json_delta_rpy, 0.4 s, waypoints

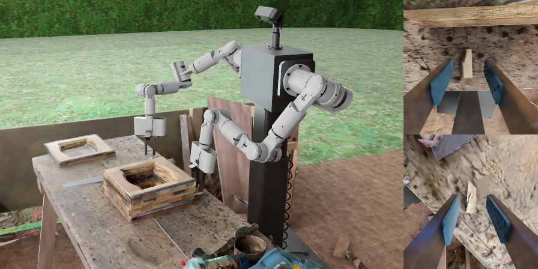R 472 -403 41, 8 14 -99, 88 -48 0, 34. L 367 47 40, 16 3 -99, 14 -99 0, 41. Camera 944 1679 913, -32 -88 -34, -94 34 0

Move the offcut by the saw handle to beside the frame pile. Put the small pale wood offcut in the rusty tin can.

{"right": {"position": {"x": -1.0, "y": -0.3, "z": -24.3}, "rotation": {"roll": 0.0, "pitch": 0.1, "yaw": 0.5}, "grip": 0.35}, "left": {"position": {"x": -3.1, "y": 1.7, "z": -25.3}, "rotation": {"roll": -0.1, "pitch": 0.2, "yaw": 0.1}, "grip": 0.43}}
